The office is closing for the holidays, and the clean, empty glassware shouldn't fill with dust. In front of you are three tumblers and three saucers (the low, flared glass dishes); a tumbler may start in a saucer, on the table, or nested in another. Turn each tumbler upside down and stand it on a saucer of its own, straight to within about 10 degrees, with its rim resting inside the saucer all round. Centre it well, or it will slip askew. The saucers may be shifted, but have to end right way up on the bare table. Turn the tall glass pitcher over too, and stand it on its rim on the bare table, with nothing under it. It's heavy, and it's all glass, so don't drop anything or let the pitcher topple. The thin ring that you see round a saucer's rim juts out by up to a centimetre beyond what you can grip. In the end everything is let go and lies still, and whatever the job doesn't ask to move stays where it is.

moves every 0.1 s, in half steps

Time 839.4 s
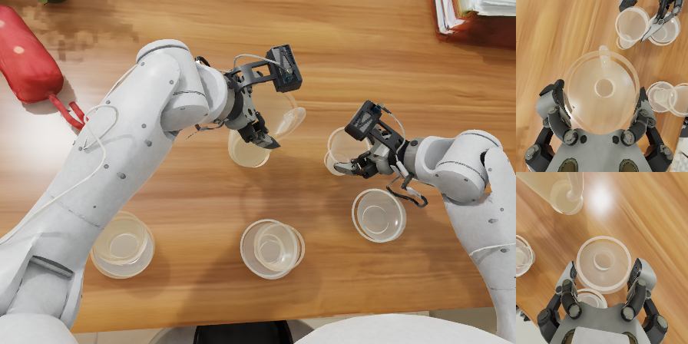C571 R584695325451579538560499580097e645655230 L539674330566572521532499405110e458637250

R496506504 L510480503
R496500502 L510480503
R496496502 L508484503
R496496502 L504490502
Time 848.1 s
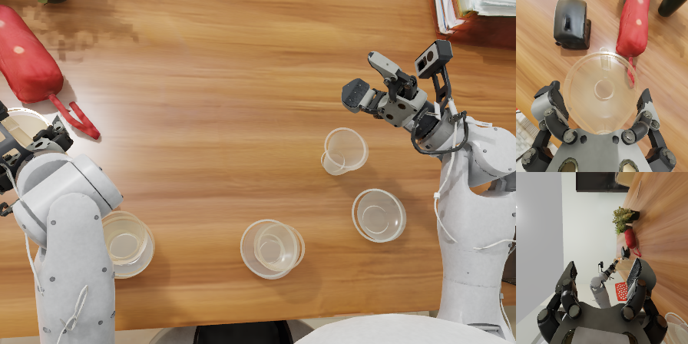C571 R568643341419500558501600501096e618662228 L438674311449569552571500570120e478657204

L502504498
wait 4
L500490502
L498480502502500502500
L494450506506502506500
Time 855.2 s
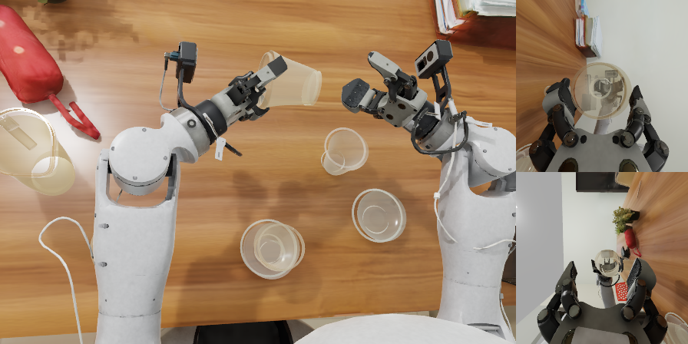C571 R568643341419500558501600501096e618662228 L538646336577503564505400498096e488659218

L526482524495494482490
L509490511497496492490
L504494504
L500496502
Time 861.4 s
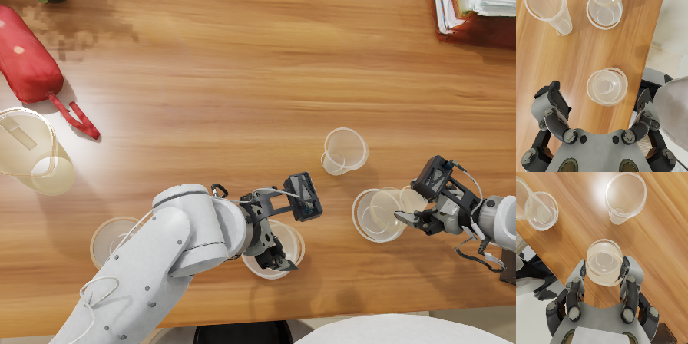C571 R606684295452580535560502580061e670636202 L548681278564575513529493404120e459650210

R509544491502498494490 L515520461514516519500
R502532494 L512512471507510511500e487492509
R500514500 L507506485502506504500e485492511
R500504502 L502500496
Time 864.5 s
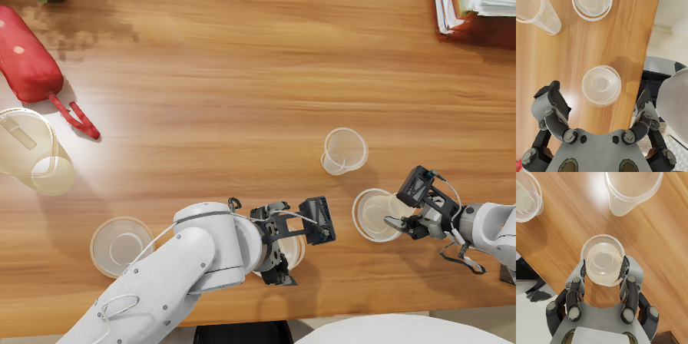C571 R607694295454582535560500580061e668638202 L550684273560579513522499402120e457649211

hold
R500502498500500500535 L500510502
R500500498500500500535 L500518502
R500500498500500500529 L498536500
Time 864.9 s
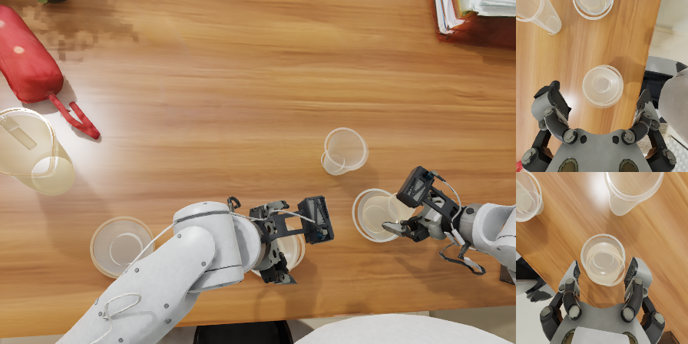C571 R607695295454582535560500580090e668638201 L550686274560579513522500402120e457649211

R498500500500500500510 L498548498
L498554496
L500550496
L500536494
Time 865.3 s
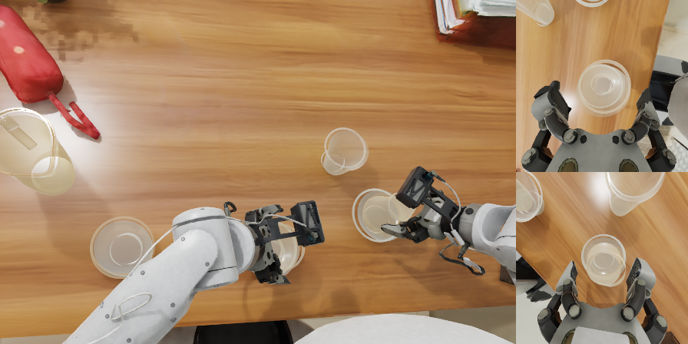C571 R607695295454582535560500580095e668638201 L549695274560579513522500402120e458649209

L500522496
L502510498500500502460
L502504498500500502460
L502502498500500500460
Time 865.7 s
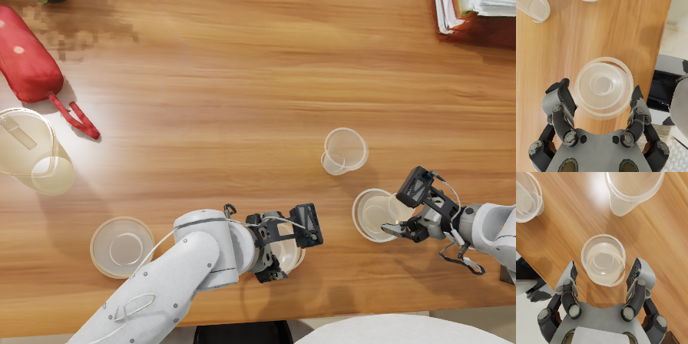C571 R607695295454582535560500580095e668638201 L549697274560579513522500402097e458650208

L500502498500498500464
L500500498500498500464
L500500498500500500464
hold
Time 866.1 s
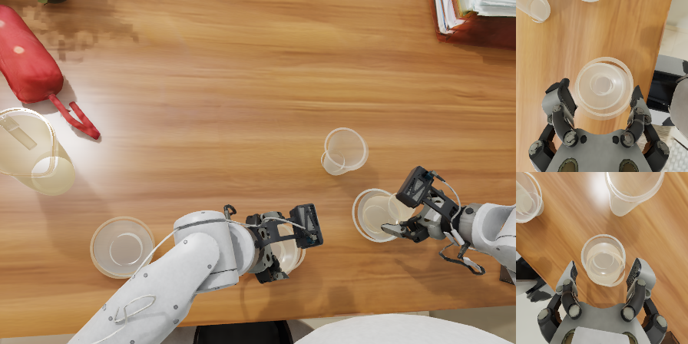C571 R607695295454582535560500580095e668638202 L549697274560579513522500402097e458650208

hold
R500488500 L500492500
R500478500 L500482500
R498452504498500502500 L500458502
R496434506498502506500 L500438506500498498490
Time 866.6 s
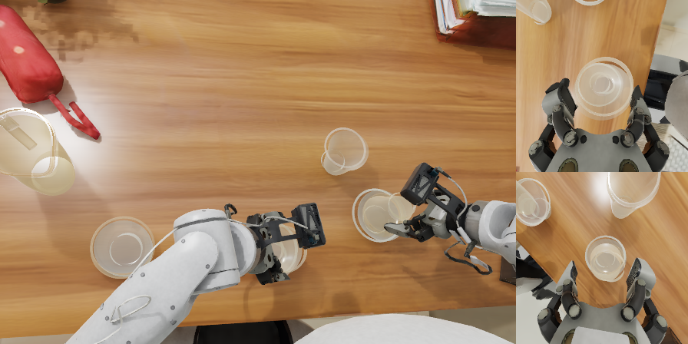C571 R606688294453582533561503579095e669638203 L549692273559580513522499403097e458649209

R488426523495508514500 L501428518495494490490
R480432532490512523500 L498428528493488485490
R472442546487518533500 L494440547486480477490
R464452553481522542500 L494450555480476472490
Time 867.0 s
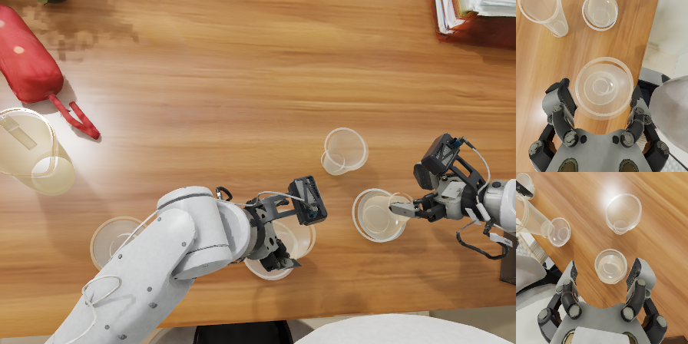C571 R600675301440574531566523572095e668640209 L549679279568572512531486406097e458650211

R458458553480522546500 L491460565477472468490
R458458555479522544500 L491460567477472466490
R456458554479522544500e473524538 L489464567475470466490e507504511
R456456556480524546500e471522534 L491462567475470466490
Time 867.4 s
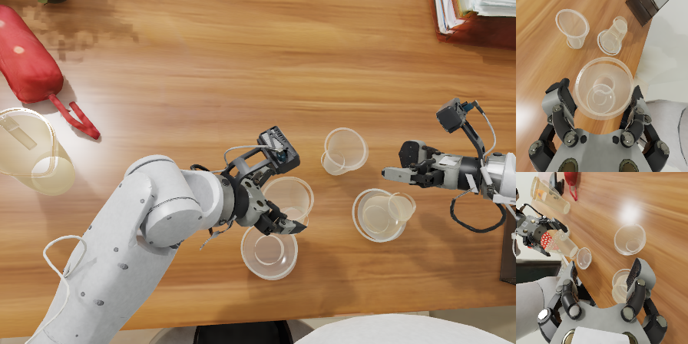C571 R591667311424557532564555554095e661646217 L548672291582556515542460419097e460651213

R458460553479524544500 L489464565475470466490
R456460554480522546500 L491462565475470464490
R456458554480522546500 L491462565475470464490
R456458554480524546500 L491460565475472464490
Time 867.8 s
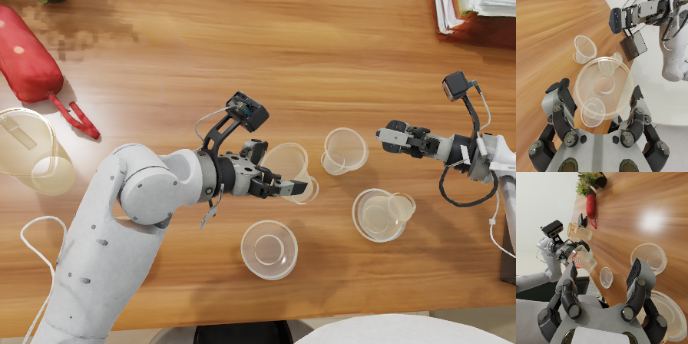C571 R583658322415536538549580534095e652652223 L546664303589538524544435439097e464653215

R456456552480524546500 L491460565475472464490
R456458552480522546500 L491460565475470466490
R458456553480522548500 L491460565475470466490
R458456553478524548500 L491460565475472464490
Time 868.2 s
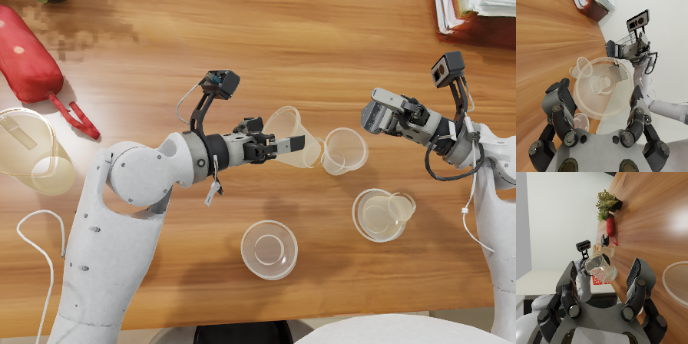C571 R574650332414514549524596513095e639658226 L544657316590521538536415462097e472656216

R462462547481520542500 L491460563475472464490
R463466539485518537500 L491460563475470464490e557514506
R476476528488514525500 L491460563475470464490e563512507
R485484517491508517500 L491458563475472464490
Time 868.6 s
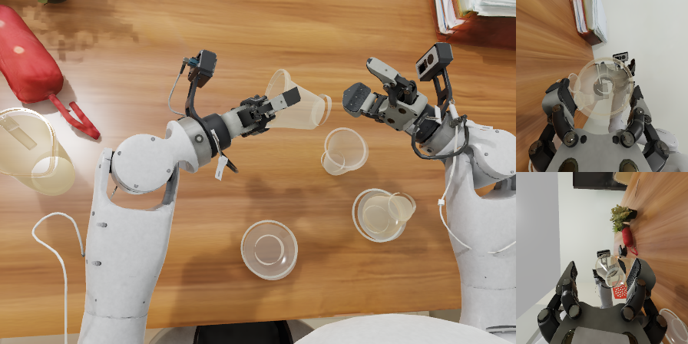C571 R568644339418501557503600502095e628661227 L542650329584508554518402486097e482658217

R497492510497504508500 L490462557479474468490
R500498504 L492466549484478471490
R502500502 L495476533488486481490
L498482520493490489490
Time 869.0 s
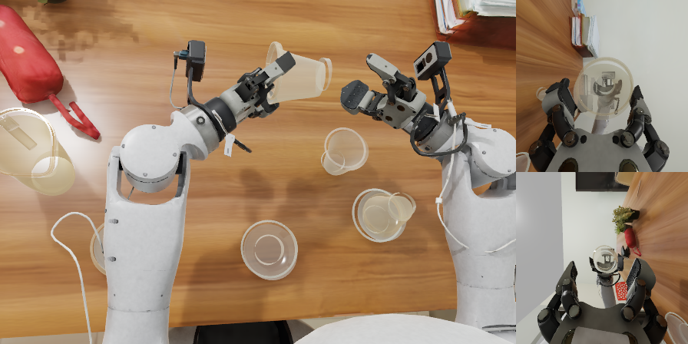C571 R567643340418500558501600501095e627661227 L541645337577501564502400499097e490659219

R504500502 L497488510498494494490
R504502502 L500492504
L498496502
L500496502
L500494502
L500496502
L500496500
hold
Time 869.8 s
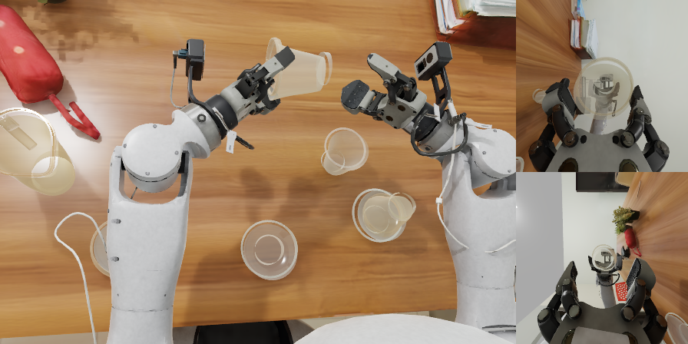C571 R568643340419500558500600501095e627661227 L541644338576500565500400500097e491659219

hold
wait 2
R488500501
R478502500
R452502496
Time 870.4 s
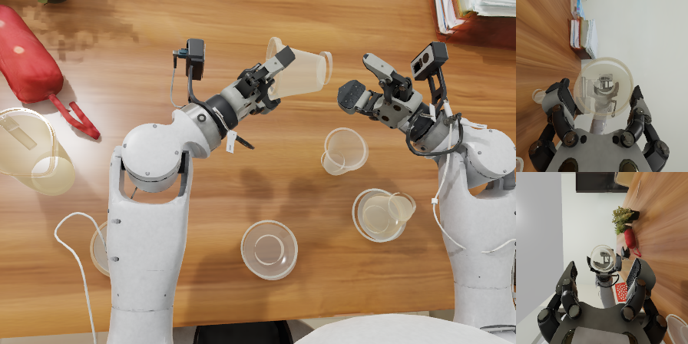C571 R565644340419500559501600501095e625661227 L541644338576500565500400500097e491659219

R433502495
R425498494
R429496494
R452496496
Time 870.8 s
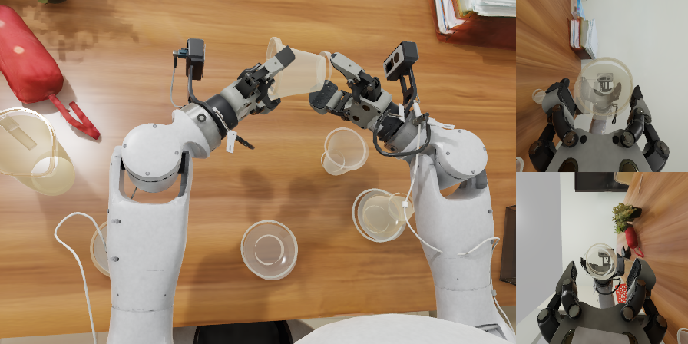C571 R553645339419500558501600500095e620662227 L541644338576500565500400500097e491659219

R470496496
R486496501500500500460
R492494501500498500460
R496496500502500500460
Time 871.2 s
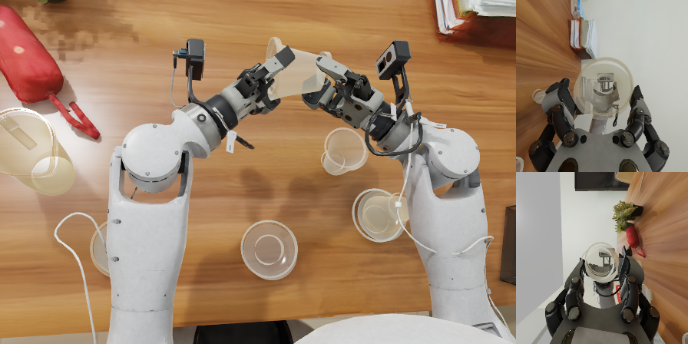C571 R550644339419500558500600500061e618662228 L541644338576500565500400500097e491659219

R498498500502500500467
R498500498500500500472
R498500498500500500472
R498500500500500500472
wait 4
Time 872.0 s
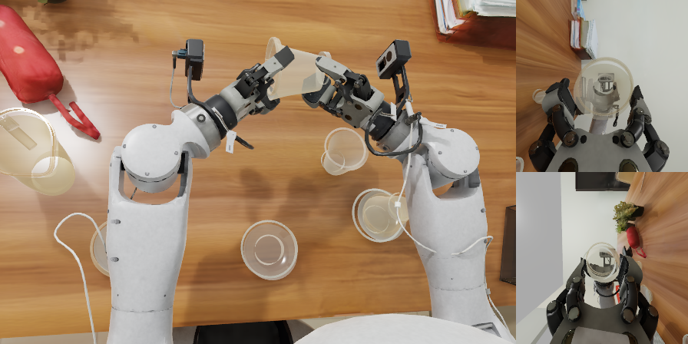C571 R550644339419500558500600501059e618662228 L540644338576500566500400500097e491659219

L502498500500502500525
L502498500500502500525
L500500500500500500521
L496506502498498500505
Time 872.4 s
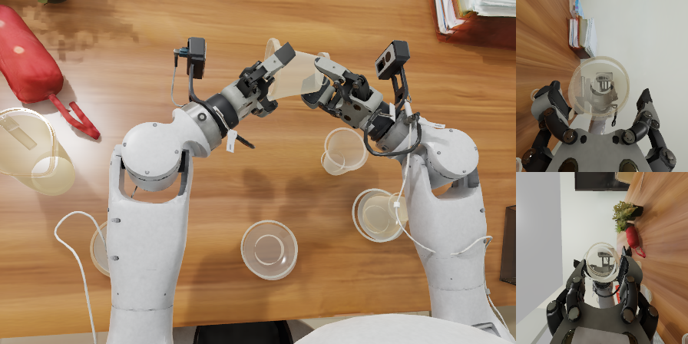C571 R550645339419500558501600501059e618662228 L541643338576499565500400499120e491659219

L496506502
L498504500
L498504500
hold
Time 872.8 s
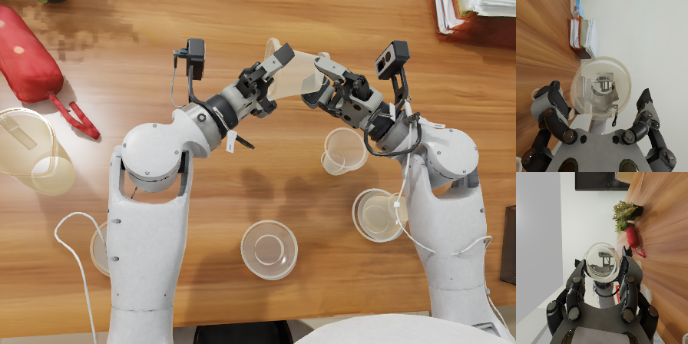C571 R550645339419500558500600501059e618662228 L541644338576500565500400500120e491659219

hold
R506498500 L484500499
R512500499 L470500498
R519506492504496494490 L446500496
R523514484509492489490 L431500493
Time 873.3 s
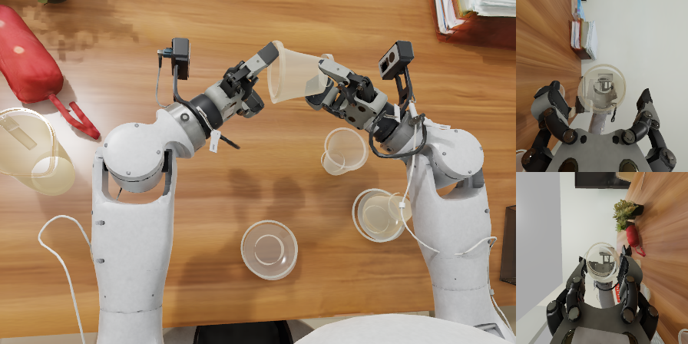C571 R552644338417500556502600503059e620662227 L533644338576500565499400500120e488659219

R518522469517484481490 L437502495500500502475
R511532455522480474490 L456502495500500500475
R502536444528476468490 L480500498502500500484
R497540438529472466490 L494500498
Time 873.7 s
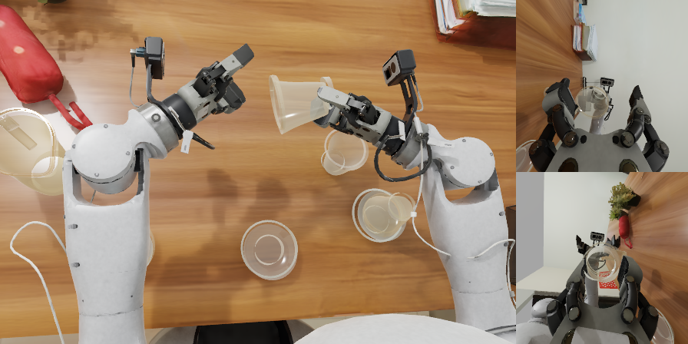C571 R553649328410506543518596523059e630660227 L525644337576500566500400500096e485658218

R495540436529472466490
R495540438529474466490
R495538434531472465490
R495538434529472466490
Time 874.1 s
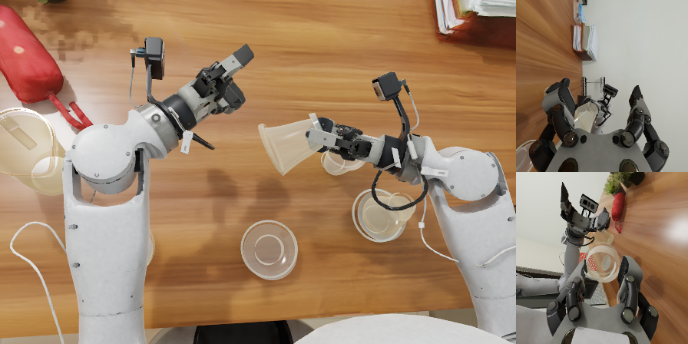C571 R551657315406521527532581548059e638658226 L525644337576500566500400500096e485658218

R495538436529472466490
R495538436531472465490
R495536436531472465490
R495534436529472466490
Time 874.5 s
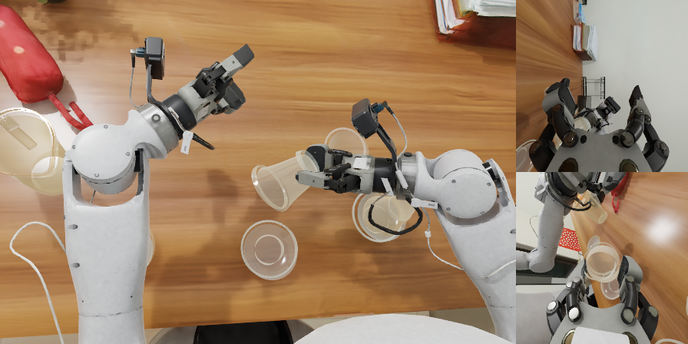C571 R549664301409539515537559572059e645655226 L525644337576500565500400500096e484658218

R495534436529472466490
R495534438532470467490
R495534436532470467490
R495534436532472467490
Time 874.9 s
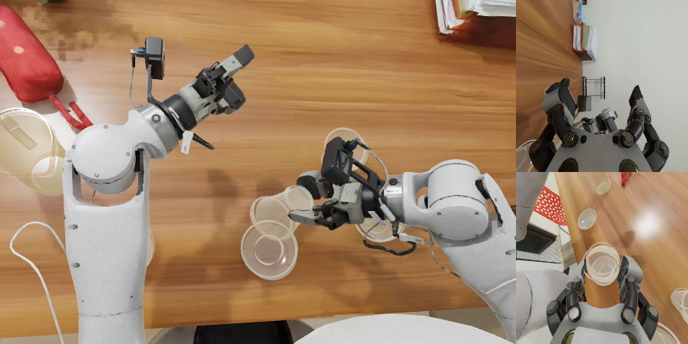C571 R548671289419558508532532589059e649653226 L526644337576500565500400500096e484658218

R493532434532470467490
R493532436530470468490
R494538444528474472490
R494544450524478476490
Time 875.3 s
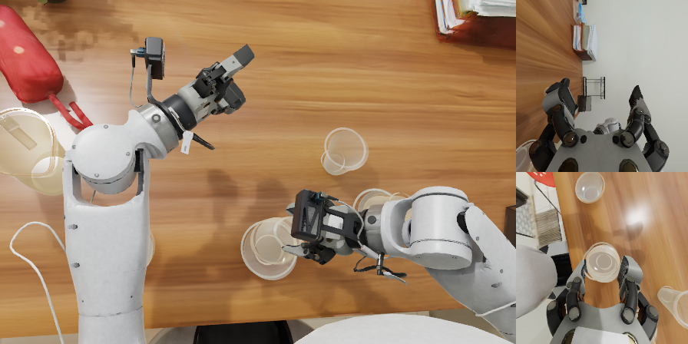C571 R546679277432572508518506598059e650653226 L526644337576500565500400500096e484658218

R497554462515484483490
R498556472507490489490
R501548488502496494490
R504536494
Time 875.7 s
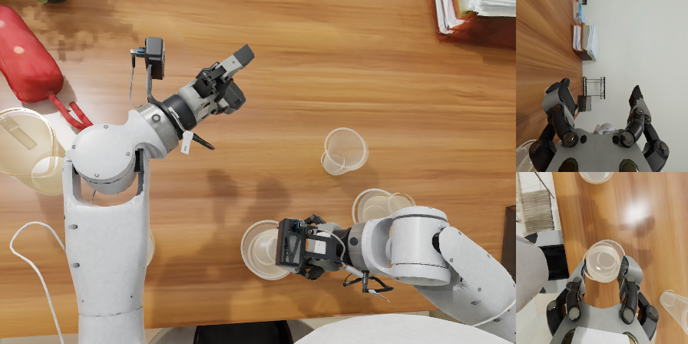C571 R546688273436576508511499599059e650653225 L526644337576500565500400500096e484658218

R504520500
R504510498
R502504500
R502504500
R502504500
R502504502
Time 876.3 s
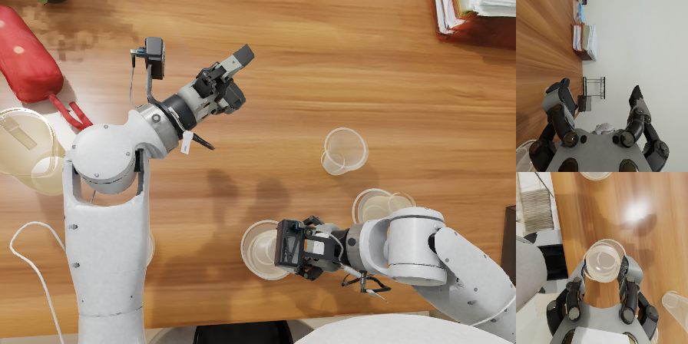C571 R546689273436577508511500599059e650653224 L526644337576500565500400500096e484658218

hold
hold
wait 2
R500504500
R500510500498500498490
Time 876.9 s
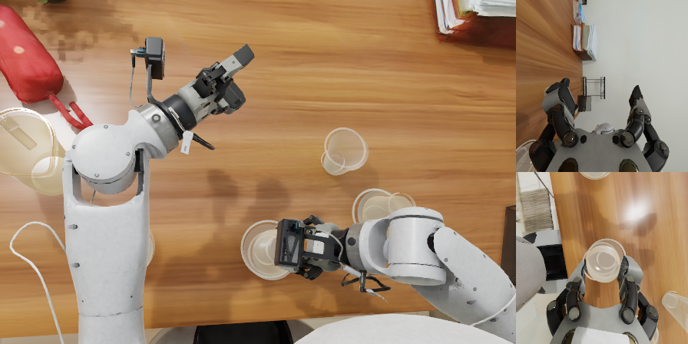C571 R546690273436577508511500599059e650653224 L526644337576500565500400500096e484658218

R500514500
R498512500498500496490
R496508500
R494506502
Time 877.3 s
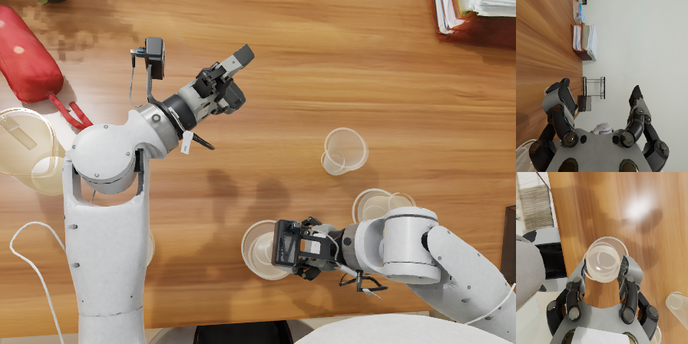C571 R546693273438578506512501599059e649654224 L526644337576500565500400500096e484658218

R496506502
R500500500
R500500500
hold
hold
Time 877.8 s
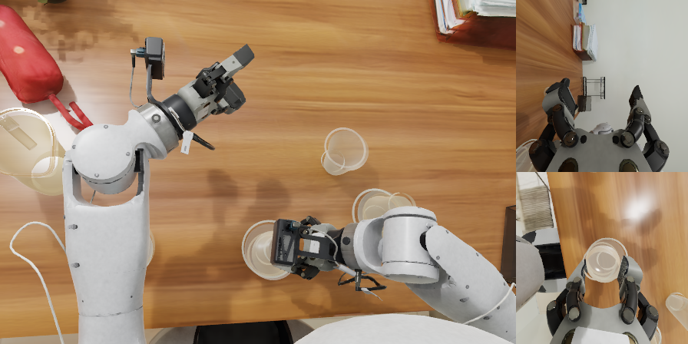C571 R546693273438578507512501599059e649654224 L526644337576500565500400500096e484658218

R500500500500500500538
R500500500500500500538
R500500500500500500531
R500500500500500500511
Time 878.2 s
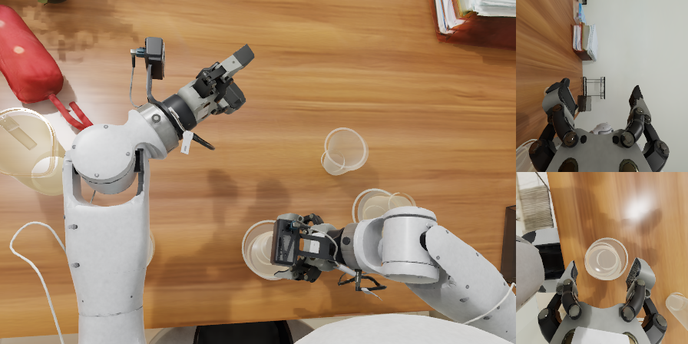C571 R546693273438578507512501599094e649654225 L526644337576500565500400500096e484658218

R500488500
R500478500
R503454510502504502500
R507438517502506502500
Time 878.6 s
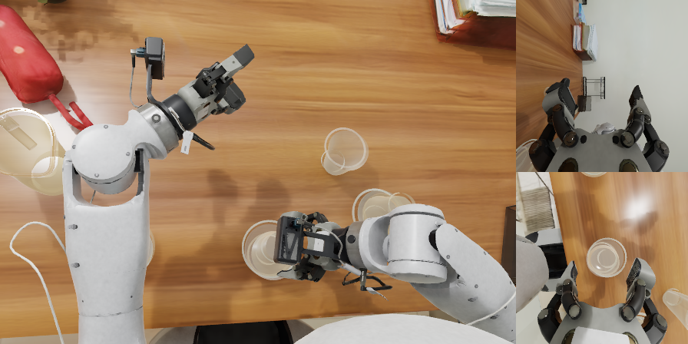C571 R547687273438578507513502599094e649653225 L526644337576500565500400500096e484658218

R525444542502518500526
R543458565502528500526
R563484589502538500517e533476511
R577502606502546498500e535476507
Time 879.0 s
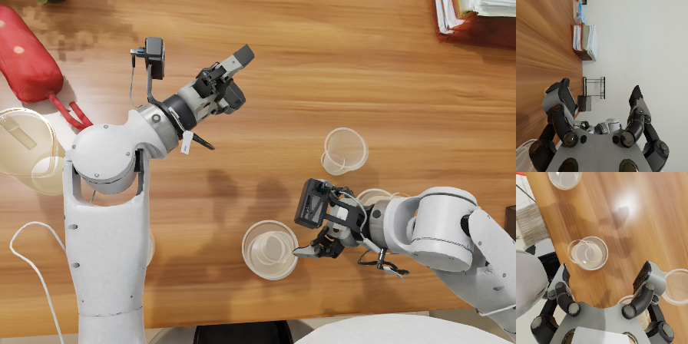C571 R555681287441578521535501594120e652651227 L526644337576500565500400500096e484658218

R587514614502550496500
R583512612502550498500
R583514610502550498500
R581512610502550500500
